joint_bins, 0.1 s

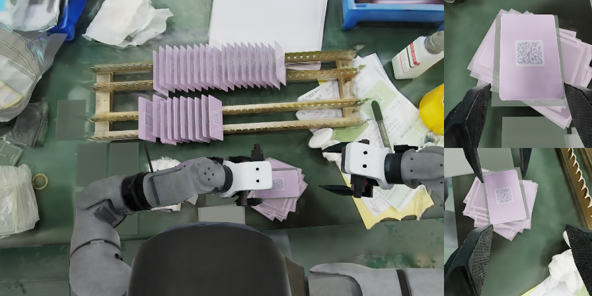R joints -5 -112 42 -11 59 -29 50, 175 -197 107, 13 70 -70, 98 -18 0, 60. L joints -46 26 -55 -31 -33 69 -21, 160 -86 34, -3 -69 -73, -100 1 3, 62. Camera 105 -4 696, 19 -1 -98, -4 -100 0

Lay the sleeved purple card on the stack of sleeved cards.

128 128 128 128 128 128 128 188 129 130 125 130 130 121 127 159
